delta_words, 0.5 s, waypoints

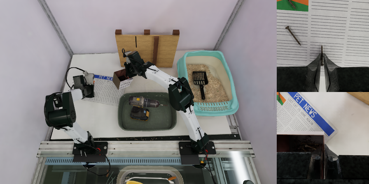R -103 829 634, -56 65 52, 80 25 55, 3. L -348 928 547, 9 77 63, 99 0 -13, 5. Camera 949, -3 86 51, 100 3 0

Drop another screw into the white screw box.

R right 0 close 3 L right 1 up 163 near 6 tipnear 2 cw 26 tipright 10 close 5
